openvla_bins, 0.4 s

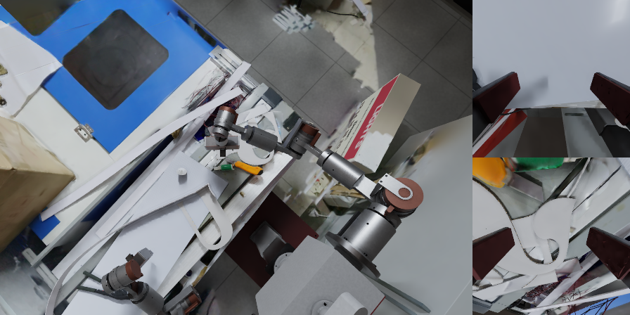R -63 -45 1228, -1 16 99, -100 3 -2, 84. L -416 461 1118, 0 16 99, 67 -73 11, 84. Camera 1271, 0 -16 -99

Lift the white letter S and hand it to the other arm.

126 132 143 129 128 126 255 128 128 128 128 128 128 255
